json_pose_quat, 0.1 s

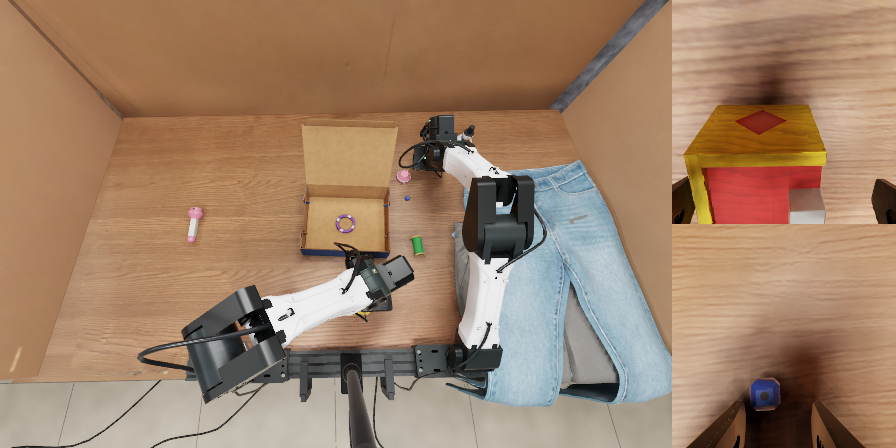R 562 -251 15, 49 -5 -87, -8 -100 1, 29. L 141 -31 55, 2 -3 -100, 3 -100 3, 80. Camera 43 25 826, 36 0 -93, -3 -100 -1
{"right": {"position": [0.562, -0.251, 0.015], "rotation": [0.013, 0.966, -0.040, 0.255], "gripper": 0.029}, "left": {"position": [0.141, -0.031, 0.055], "rotation": [0.017, 1.000, 0.016, 0.008], "gripper": 0.080}}

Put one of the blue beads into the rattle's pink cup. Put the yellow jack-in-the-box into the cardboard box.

{"right": {"position": [0.570, -0.250, 0.018], "rotation": [0.011, 0.964, -0.034, 0.262]}, "left": {"position": [0.136, -0.021, 0.039], "rotation": [-0.001, 1.000, 0.021, -0.001]}}
